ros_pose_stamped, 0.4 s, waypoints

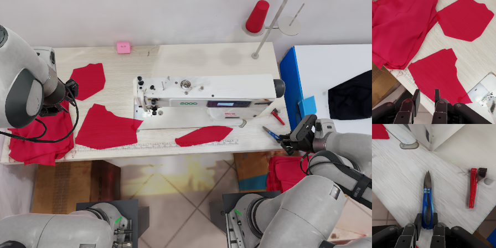R 284 -446 24, 33 34 -88, 71 -71 -1, 22. L 369 338 258, 7 8 -99, 71 -70 0, 26. Camera 79 2 926, 31 -5 -95, -6 -100 4
right_pose: {position: {x: 0.2838, y: -0.4460, z: 0.0236}, orientation: {x: -0.896, y: -0.370, z: -0.224, w: 0.099}}
right_gripper: {position: 0.0216}
left_pose: {position: {x: 0.3690, y: 0.3377, z: 0.2582}, orientation: {x: -0.921, y: -0.386, z: -0.046, w: 0.022}}
left_gripper: {position: 0.0260}

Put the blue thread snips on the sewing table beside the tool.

right_pose: {position: {x: 0.2898, y: -0.4539, z: 0.0198}, orientation: {x: -0.896, y: -0.373, z: -0.224, w: 0.093}}
right_gripper: {position: 0.0002}
left_pose: {position: {x: 0.3692, y: 0.3377, z: 0.2582}, orientation: {x: -0.921, y: -0.386, z: -0.046, w: 0.022}}
left_gripper: {position: 0.0264}
